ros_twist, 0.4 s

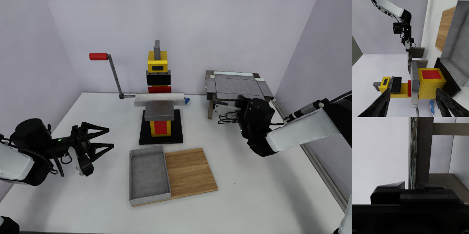R 490 -249 184, 100 -8 -2, -2 -1 -100, 18. L 276 216 175, 30 -96 -2, -3 1 -100, 69. Camera -85 3 589, 75 0 -66, 1 -100 1

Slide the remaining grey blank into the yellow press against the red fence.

right_twist: {linear: {x: 0.000, y: 0.000, z: 0.009}, angular: {x: 0.03, y: -0.03, z: 0.00}}
right_gripper: {position: 0.000}
left_twist: {linear: {x: 0.002, y: 0.001, z: 0.000}, angular: {x: -0.01, y: 0.02, z: 0.02}}
left_gripper: {position: 0.070}
